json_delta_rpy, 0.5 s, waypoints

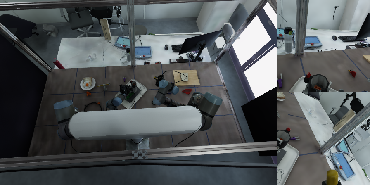R 557 -241 367, 75 40 -52, 66 -44 61, 19. L 503 40 305, 76 -41 -51, -36 -91 20, 32. Camera -192 -6 1651, 42 -3 -91, -7 -100 0

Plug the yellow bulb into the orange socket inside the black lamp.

{"right": {"position": {"x": 0.3, "y": -0.7, "z": 0.2}, "rotation": {"roll": 0.1, "pitch": 0.0, "yaw": -0.1}, "grip": 0.01}, "left": {"position": {"x": 16.3, "y": -125.4, "z": 70.6}, "rotation": {"roll": -16.9, "pitch": 30.5, "yaw": 14.8}, "grip": 0.34}}
